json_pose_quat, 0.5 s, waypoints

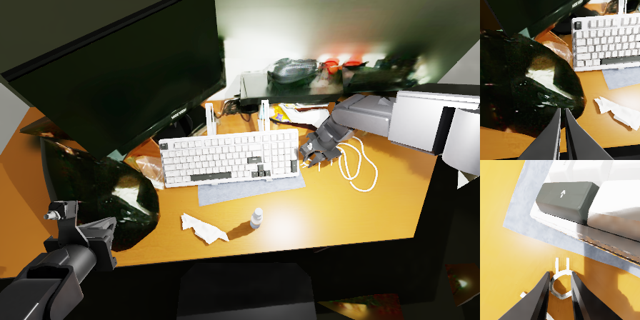R 560 -201 13, -19 33 -92, 87 50 0, 22. L 327 291 181, 77 -1 -64, -1 -100 1, 5. Base. Camera 218 24 625, 50 0 -87, -1 -100 0
{"right": {"position": [0.560, -0.201, 0.013], "rotation": [0.167, -0.491, -0.849, -0.098], "gripper": 0.022}, "left": {"position": [0.327, 0.291, 0.181], "rotation": [0.004, 0.906, -0.001, 0.423], "gripper": 0.005}, "base": [0.000, 0.000, 0.000]}

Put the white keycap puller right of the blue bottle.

{"right": {"position": [0.560, -0.202, 0.015], "rotation": [0.167, -0.491, -0.849, -0.099], "gripper": 0.018}, "base": [0.000, 0.000, 0.001]}
